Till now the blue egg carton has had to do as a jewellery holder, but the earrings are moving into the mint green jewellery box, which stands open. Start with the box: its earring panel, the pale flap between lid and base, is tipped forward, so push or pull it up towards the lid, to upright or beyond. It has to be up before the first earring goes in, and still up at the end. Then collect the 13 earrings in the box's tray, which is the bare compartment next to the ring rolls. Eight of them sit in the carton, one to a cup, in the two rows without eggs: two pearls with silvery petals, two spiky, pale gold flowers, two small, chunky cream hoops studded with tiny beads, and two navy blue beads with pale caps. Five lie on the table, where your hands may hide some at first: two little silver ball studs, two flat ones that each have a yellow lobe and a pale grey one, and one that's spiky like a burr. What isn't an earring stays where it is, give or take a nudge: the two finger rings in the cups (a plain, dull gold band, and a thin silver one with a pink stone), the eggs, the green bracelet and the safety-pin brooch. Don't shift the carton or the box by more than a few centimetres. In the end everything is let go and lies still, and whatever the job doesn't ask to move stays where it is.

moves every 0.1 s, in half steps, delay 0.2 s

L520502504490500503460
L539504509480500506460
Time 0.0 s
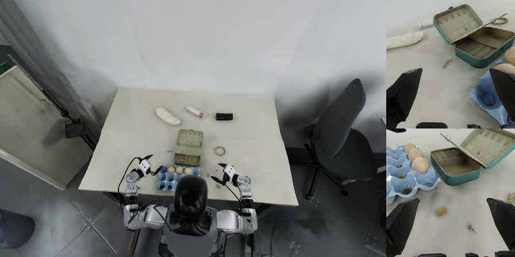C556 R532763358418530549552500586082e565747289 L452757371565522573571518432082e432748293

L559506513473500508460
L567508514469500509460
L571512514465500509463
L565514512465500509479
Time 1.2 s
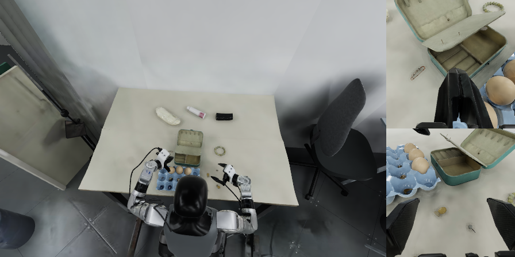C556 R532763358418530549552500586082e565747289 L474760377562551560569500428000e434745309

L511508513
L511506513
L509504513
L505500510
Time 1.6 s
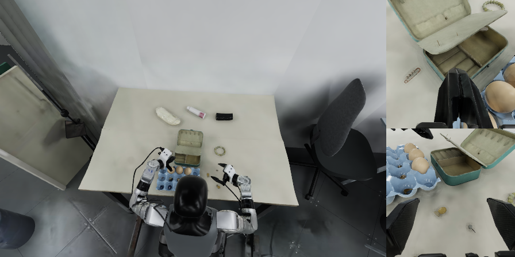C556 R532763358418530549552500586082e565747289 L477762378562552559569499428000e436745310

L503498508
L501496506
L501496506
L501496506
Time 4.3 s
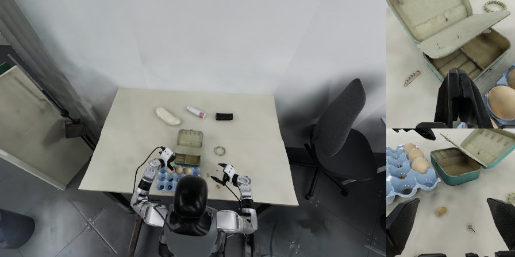C556 R532763358418530549552500586082e565747289 L478762380561552559570500428000e437746312

L527512532
L519490538500492498500
L512466545504484498500
L507458558508472495500
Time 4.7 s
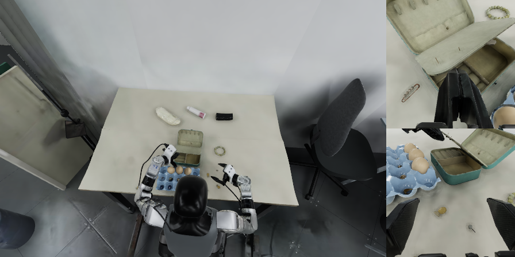C556 R532763358418530549552500586082e565747289 L483762385561551560570500429000e441745317

L506462566509464493500
L502480546505474494500
L498494544506476495500
L498500546506478497500
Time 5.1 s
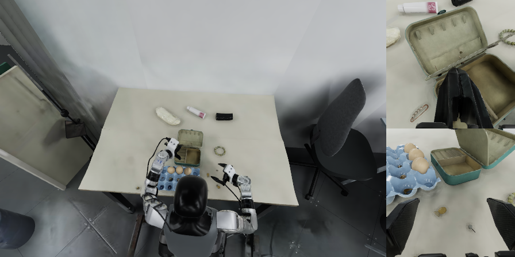C556 R532763358418530549552500586082e565747289 L485755395553546571580500440000e448744322

L506496550508478495500
L501496536506484497500
L503502530506488497500
L504502526504490500500
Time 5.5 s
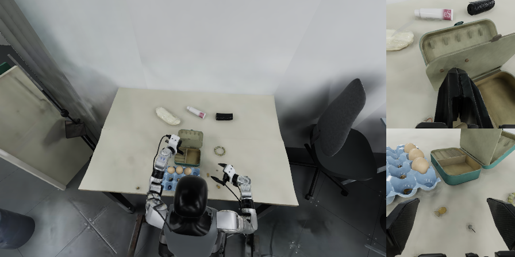C556 R532763358418530549552500586082e565747289 L485754403544543579587499451000e453744325

L508502523504492500500
L506502520504494500500
L506502520504494500500
L508500519504494500500
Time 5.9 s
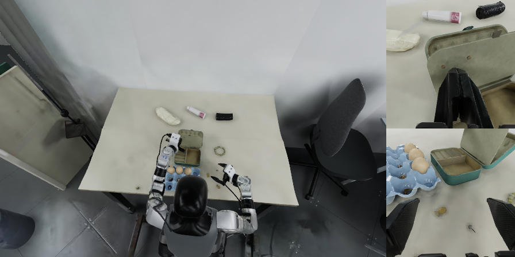C556 R532763358418530549552500586082e565747289 L485755407539541582590499457000e456743326

L510500517504496500500
L507498513
L507498507
L508496503
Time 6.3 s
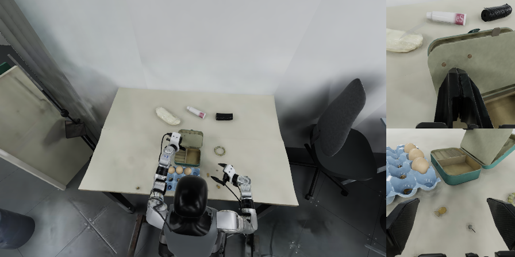C556 R532763358418530549552500586082e565747289 L485756410536540584592499461000e458742327

L510494501
L510494501
L510494501
L510494501
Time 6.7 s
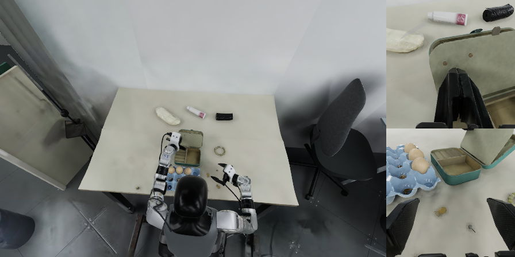C556 R532763358418530549552500586082e565747289 L485757410536540584592499461000e458742328

L510494501
L510494501
L508494501
L506496499
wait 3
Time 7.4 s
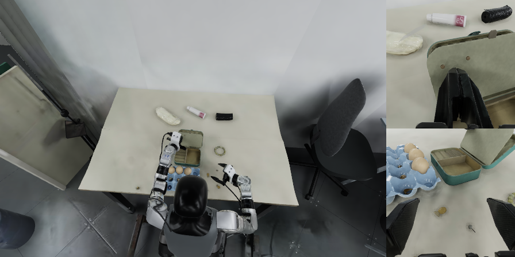C556 R532763358418530549552500586082e565747289 L486756410536539585592500461000e458742328

L486502481498502502536
L470506460492504505536
L441508427487510507526
L426506406483514510507
L414506391481516512500
L418504387479518510500
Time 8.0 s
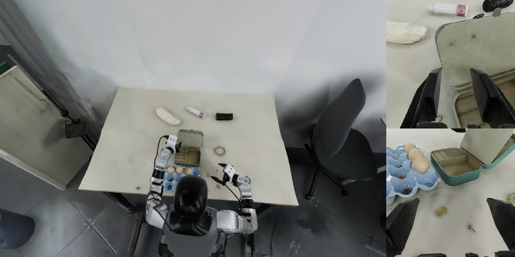C556 R532763358418530549552500586082e565747289 L478758402536545581591502458035e451745323

L416504385479518510500
L412504385479516510500
L410504387481516510500
L408502390481514510500
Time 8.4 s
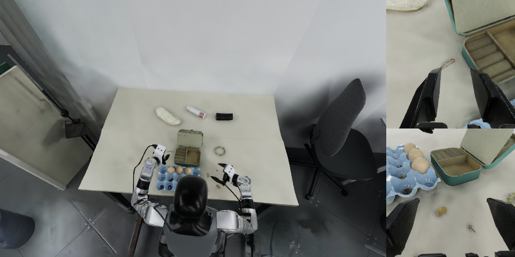C556 R532763358418530549552500586082e565747289 L462761382539559570586504449035e435744310

L408496392483514510500
L407494396485514509500
L403492396487516509500
L399492400487516511500
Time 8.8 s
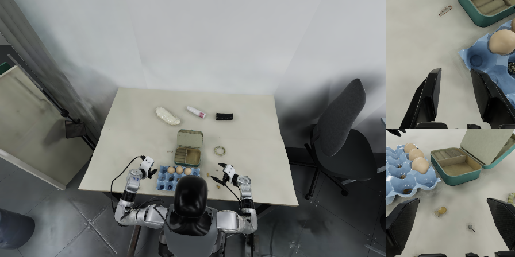C556 R532763358418530549552500586082e565747289 L446765361541572556580501440035e424737294

L398502409489512515500
L404514416489512517500
L431534442495506512500
L451550464499502508500
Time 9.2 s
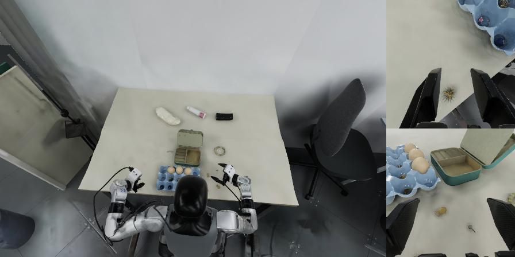C556 R532763358418530549552500586082e565747289 L431767342542580543574498433035e421730279

L472538480
L479522486
L483506491496496502500
L483502491496494502500
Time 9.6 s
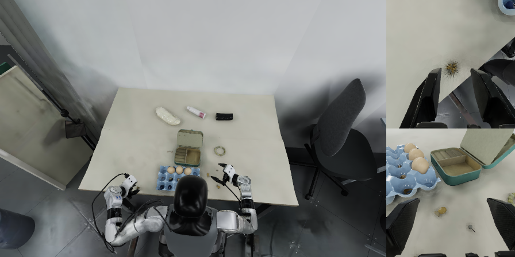C556 R532763358418530549552500586082e565747289 L426773337541581542571500430035e422731275

L485500491496496502500
L485500491496496502500
L485500491496496502500
L485500491496496502500
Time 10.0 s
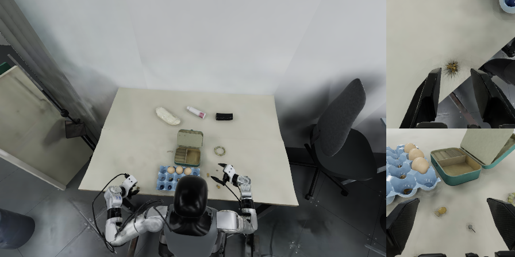C556 R532763358418530549552500586082e565747289 L426774337541581542571500430035e422731275

L485500491496496504500
L485500491496496504500
L485500491498496504500
L485500493
L483500493
L483500491496496502500
L483500491496494502500
